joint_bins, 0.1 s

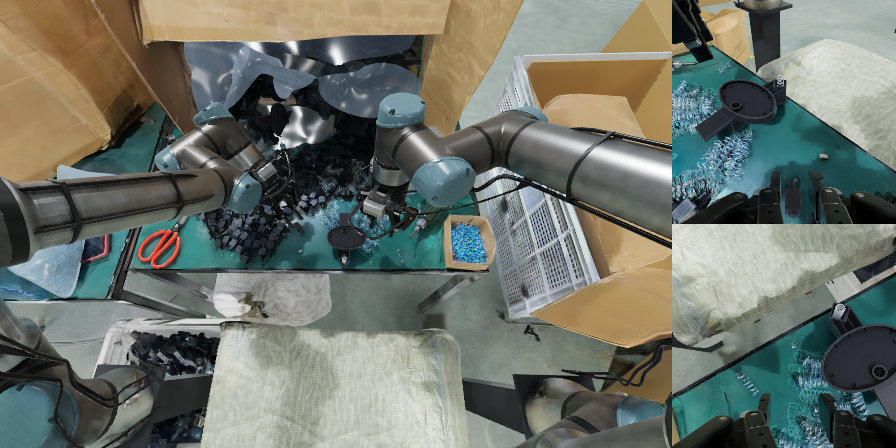R joints 115 -72 103 -109 -84 53, 394 -113 88, -23 1 -97, 46 88 -10, 46. L joints 56 -59 105 -127 -135 -78, 433 113 50, -49 -52 -70, -73 68 1, 28. Camera 102 -32 742, 42 5 -91, 2 -100 -4

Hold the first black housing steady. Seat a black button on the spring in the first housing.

129 142 109 142 133 109 133 128 128 128 128 128 128 82
